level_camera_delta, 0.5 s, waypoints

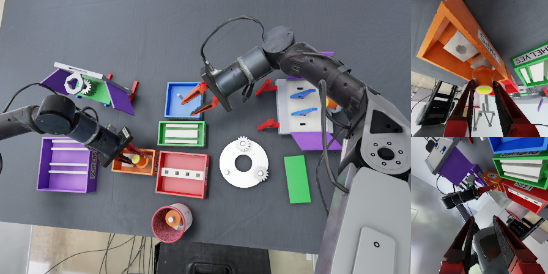R -133 507 143, -88 21 -43, 46 66 -60, 30. L -321 603 26, 34 88 -35, 70 1 71, 29. Camera 676, -19 97 13, 98 19 0

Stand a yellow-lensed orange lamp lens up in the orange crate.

R500500500500500500501 L495501505499499500471
